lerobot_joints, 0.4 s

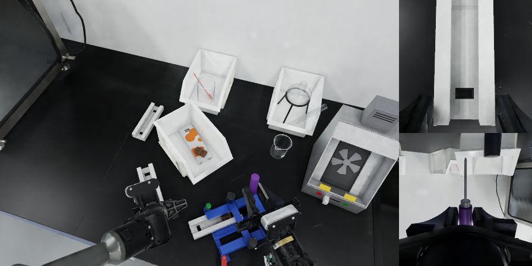R joints 18 109 -48 -26 -54 17, 434 -69 159, 77 64 -7, -64 77 0, 18. L joints -35 104 -63 32 49 -94, 342 166 57, 38 25 -89, 61 -79 4, 47. Camera 171 -8 790, 51 16 -84, 30 -95 1
{"right_j1.pos": 17.7, "right_j2.pos": 109.5, "right_j3.pos": -47.9, "right_j4.pos": -25.9, "right_j5.pos": -54.2, "right_j6.pos": 16.5, "right_grip.pos": 18, "left_j1.pos": -34.9, "left_j2.pos": 104.4, "left_j3.pos": -63.0, "left_j4.pos": 32.2, "left_j5.pos": 48.7, "left_j6.pos": -93.8, "left_grip.pos": 48}

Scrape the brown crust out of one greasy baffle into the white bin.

{"right_j1.pos": 17.7, "right_j2.pos": 109.5, "right_j3.pos": -47.8, "right_j4.pos": -25.9, "right_j5.pos": -54.2, "right_j6.pos": 16.5, "right_grip.pos": 0, "left_j1.pos": -36.9, "left_j2.pos": 109.1, "left_j3.pos": -62.0, "left_j4.pos": 37.2, "left_j5.pos": 46.9, "left_j6.pos": -101.2, "left_grip.pos": 4}
